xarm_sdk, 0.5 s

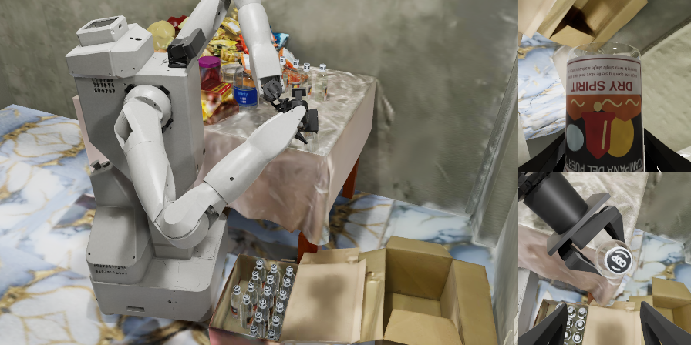R 520 -126 948, 9 80 -59, 99 -2 14, 58. L 548 -22 848, 70 -30 -65, 66 61 43, 54. Camera 525 -1473 1678, -9 82 -56, 99 11 0
right.set_servo_cartesian([520.0, -126.4, 948.4, 166.9, -52.4, 99.5])
right.set_gripper_position(544)
left.set_servo_cartesian([548.0, -21.6, 848.1, 146.4, 38.9, 110.1])
left.set_gripper_position(507)

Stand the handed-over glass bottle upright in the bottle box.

right.set_servo_cartesian([526.8, -116.9, 948.3, 167.7, -52.4, 98.5])
right.set_gripper_position(551)
left.set_servo_cartesian([544.8, -28.7, 844.7, 146.8, 38.1, 109.0])
left.set_gripper_position(126)
